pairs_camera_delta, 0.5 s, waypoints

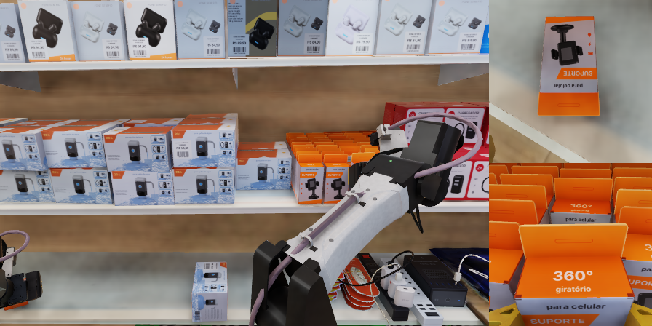R 264 24 664, -11 -8 99, 99 -3 11, 48. L -567 316 749, -36 42 83, 88 -13 45, 86. Camera 577, 0 -96 -26

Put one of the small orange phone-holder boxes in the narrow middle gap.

R: position x=-1 y=+3 z=+0 rotation rx=-0.2 ry=-0.1 rz=+0.3 grip=-43 | L: position x=+0 y=+0 z=+0 rotation rx=-0.1 ry=+0.0 rz=+0.1 grip=+1
